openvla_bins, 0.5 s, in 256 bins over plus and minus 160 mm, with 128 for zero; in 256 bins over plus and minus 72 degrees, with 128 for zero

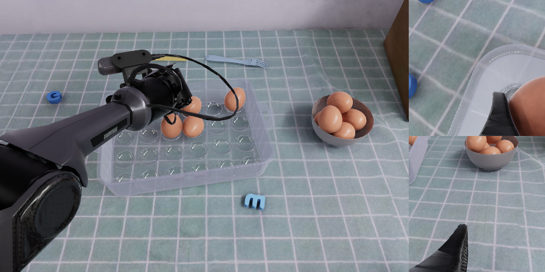R 320 157 413, -13 -50 86, 99 -9 9, 100. L -160 -56 679, -49 6 87, 83 -27 49, 47. Camera 543, -2 -61 -79

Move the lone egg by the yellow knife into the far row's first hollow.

128 128 128 128 128 128 255 127 130 131 128 128 128 106
